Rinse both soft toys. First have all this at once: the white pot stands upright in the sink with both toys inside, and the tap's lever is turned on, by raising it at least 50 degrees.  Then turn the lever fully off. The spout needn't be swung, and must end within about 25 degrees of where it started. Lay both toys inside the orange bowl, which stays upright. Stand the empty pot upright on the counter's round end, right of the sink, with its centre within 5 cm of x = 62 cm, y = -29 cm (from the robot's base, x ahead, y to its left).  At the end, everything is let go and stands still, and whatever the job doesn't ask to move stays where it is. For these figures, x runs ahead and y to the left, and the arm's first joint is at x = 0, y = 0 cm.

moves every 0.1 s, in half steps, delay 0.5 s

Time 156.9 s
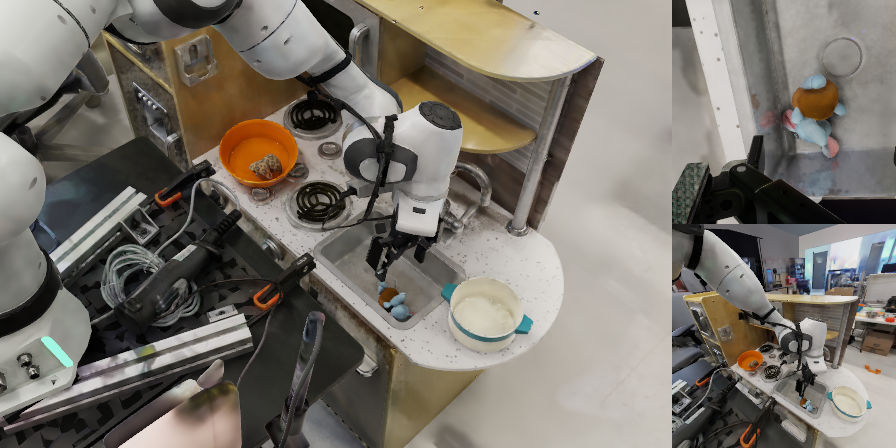C550 R525757437488599490581516557088e445614436

R504502500
hold
hold
hold
hold
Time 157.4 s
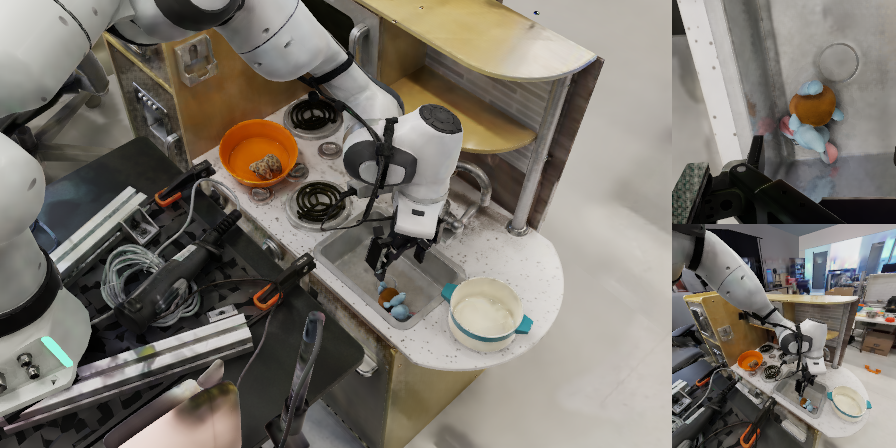C550 R525758437488599492582514556088e446614435

hold
hold
R497516499495508498490
R496532497490518498490
R496554497483530497478
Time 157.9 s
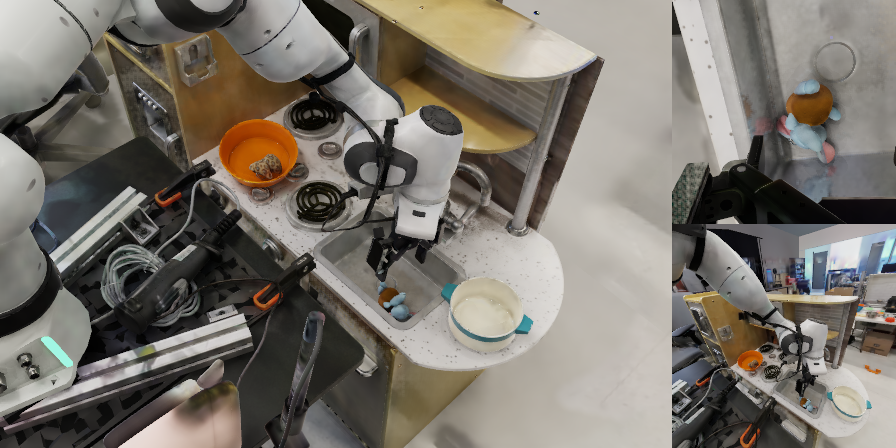C550 R526759438489599492582514556088e446614435

R496570497478538496486
R494576496479532497485
R492576493481524498495
R493566490487514500500
R495554489489508501500e510548484
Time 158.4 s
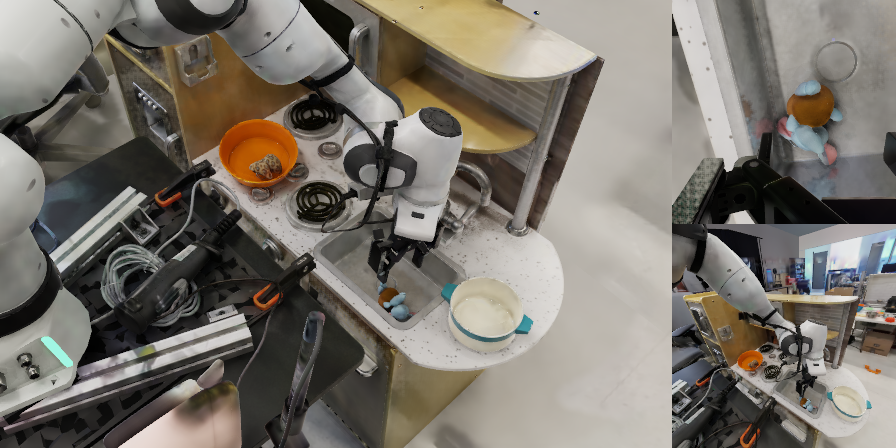C550 R525760437489599491584514553076e446616435

R498542492492506502500e515536481
R504534494494506501500
R507520496496504500500
R507510496495504498500
R505504497495504498460
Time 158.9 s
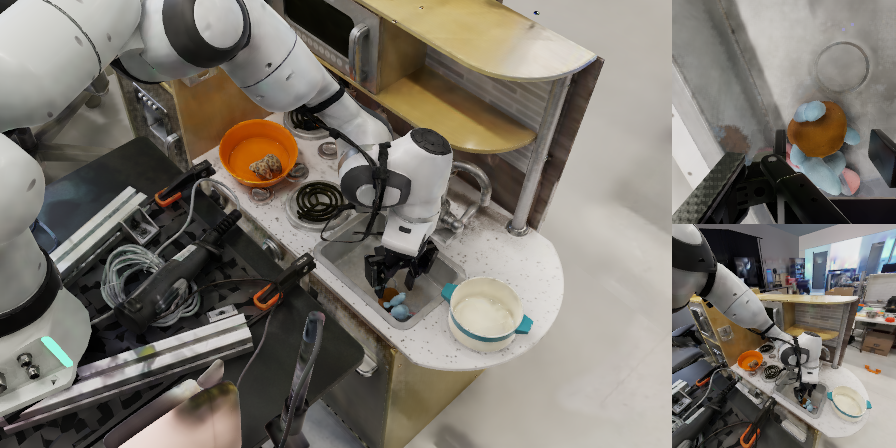C550 R524774437489598486591516539060e446628434

R504502498495504498460
R502500499495504498460
R501500497495504498460e513492491
R501500497496502500460e515490490
R499500498498502501460
